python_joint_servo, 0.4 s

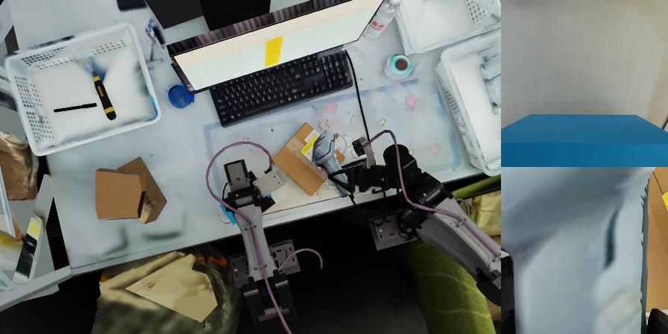R joints 24 54 34 -24 -36 41, 204 -31 192, 30 78 -55, 14 -61 -78, 66. L joints 1 78 43 -53 16 68, 212 187 79, 4 -27 -96, -93 -37 6, 65. Camera 216 207 1247, 6 -1 -100, -26 -97 0
right.servo_j([0.415, 0.935, 0.597, -0.415, -0.632, 0.710])
right.gripper.move(0.066)
left.servo_j([0.011, 1.369, 0.758, -0.921, 0.271, 1.193])
left.gripper.move(0.065)

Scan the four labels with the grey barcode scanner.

right.servo_j([0.407, 0.930, 0.591, -0.409, -0.646, 0.698])
right.gripper.move(0.025)
left.servo_j([0.003, 1.442, 0.665, -0.772, 0.197, 1.183])
left.gripper.move(0.024)
